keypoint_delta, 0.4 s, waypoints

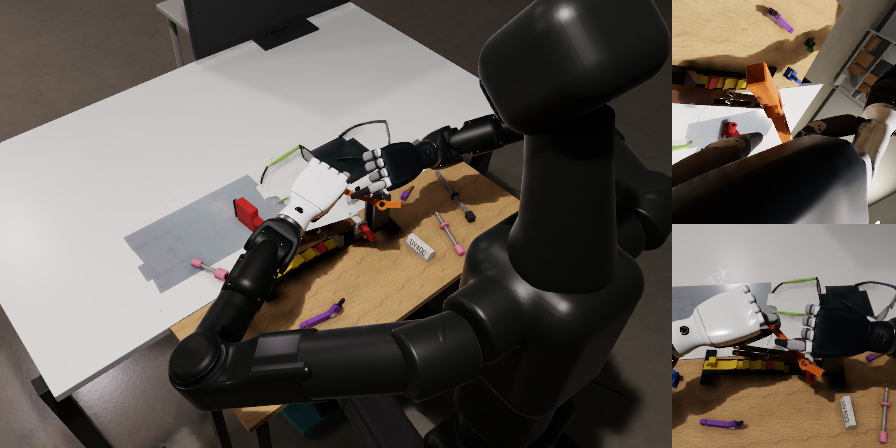R 39 852 854, -75 58 -32, -20 -66 -72, 40, tips -31 80 171, -33 139 178, -33 99 117, -52 101 114, -69 103 109. L 10 844 861, 28 63 72, 51 -74 45, 9, tips -7 94 171, -7 128 182, 6 98 122, 25 101 123, 44 103 122. Camera 1054, 0 74 68, 100 0 0

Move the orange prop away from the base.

R496503499501503502499493494t500500500i500500500 L500500500495507496504494504t500500500i500500500
